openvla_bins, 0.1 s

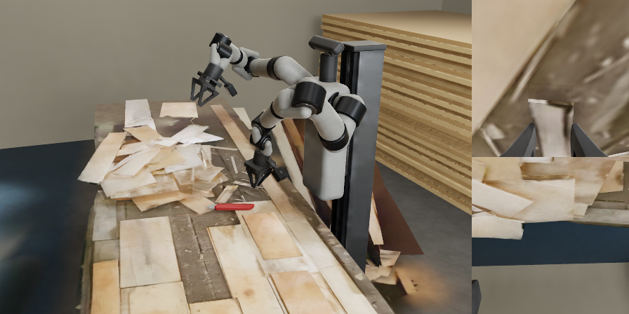R -133 -196 1909, -51 86 9, 34 30 -89, 89. L 70 94 1944, -17 85 50, -69 26 -67, 20. Camera 781, 0 -94 -34

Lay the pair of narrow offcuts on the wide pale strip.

128 128 128 128 128 128 252 128 126 128 128 128 128 32
